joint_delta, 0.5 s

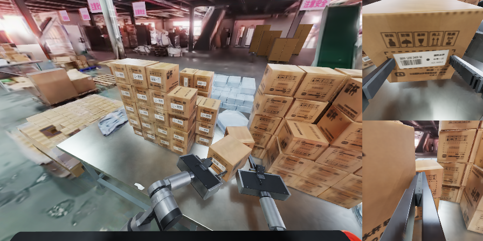R joints 72 -101 -85 -117 -13 11 4, 515 -329 267, 98 -17 -6, -17 -99 0, 0. L joints -87 -119 158 -104 22 63 -4, 467 -162 272, 53 -74 -42, -81 -58 1, 78. Torso joints 651. Base. Head 0 36. Camera 141 -1 754, 81 0 -58, 0 -100 0

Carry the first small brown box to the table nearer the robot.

R488503513549496439515500 L536504482527507444523498 B500500500
